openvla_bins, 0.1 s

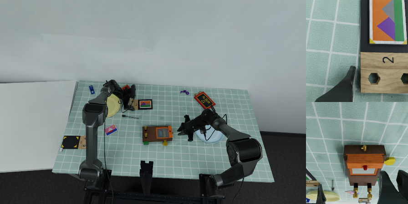R 151 170 993, -52 47 71, 5 85 -53, 16. L -133 7 1175, 48 45 76, 4 85 -53, 90. Camera 1025, 3 -53 -85

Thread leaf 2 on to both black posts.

128 128 128 128 128 128 40 128 128 128 128 128 128 232
